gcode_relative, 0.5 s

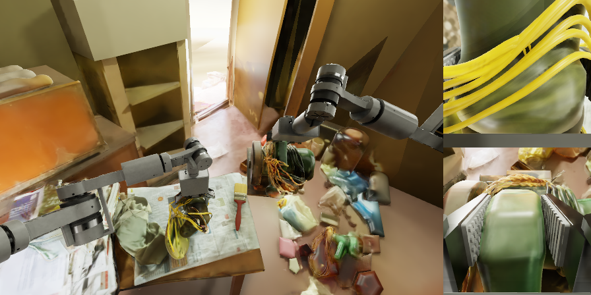R 610 -223 355, 68 -8 -73, -11 -99 1, 37. L 542 68 78, 6 2 -100, 21 -98 -1, 76. Base. Camera 57 -2 783, 77 -3 -64, -2 -100 3

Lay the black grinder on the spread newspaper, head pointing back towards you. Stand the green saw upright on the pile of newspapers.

T1 G91 G1 X-0.6 Y0.3 Z-0.2 A0.1 B0.0 C-0.1 S0.0
T2 G91 G1 X-1.9 Y2.0 Z-20.3 A0.4 B0.2 C-0.3 S36.5
